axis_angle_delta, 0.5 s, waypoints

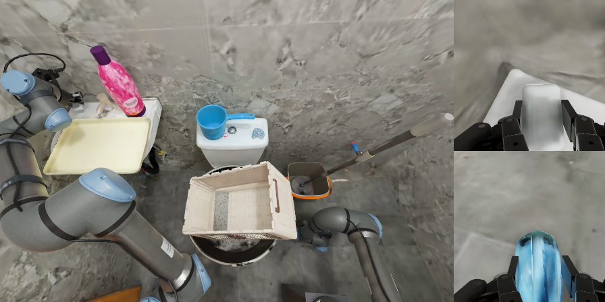R 467 -695 82, 29 -69 -67, -92 -39 0, 45. L 750 817 920, 50 28 -82, 49 -87 0, 40. Camera 190 59 1538, 49 6 -87, 7 -100 -3

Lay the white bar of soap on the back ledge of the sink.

right position: 0.3 -1.0 -2.2; rotation: 0.18 0.15 0.97 0.5; gripper: 0.5
left position: 0.2 0.0 -1.6; rotation: 0.07 -0.06 -1.00 0.5; gripper: 6.2
